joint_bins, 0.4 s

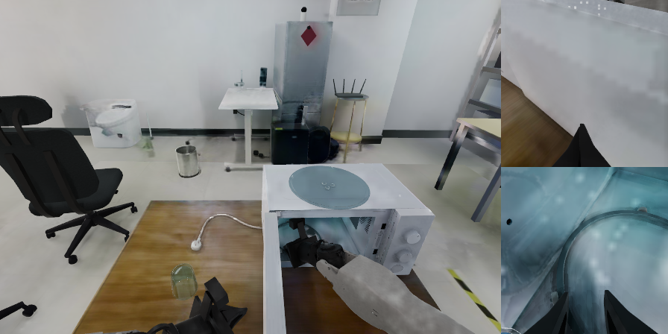R joints -34 -31 48 86 -51 -34 -13, 738 -73 68, 74 36 -56, 44 -90 0, 30. L joints 56 71 -90 -130 63 2 -9, 451 77 184, 56 -76 -34, -80 -59 -1, 0. Torso joints -372. Base. Camera 148 60 692, 88 -1 -48, -1 -100 0

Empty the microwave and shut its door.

125 131 130 122 130 132 132 83 128 128 128 128 128 128 128 0 128 128 128 128
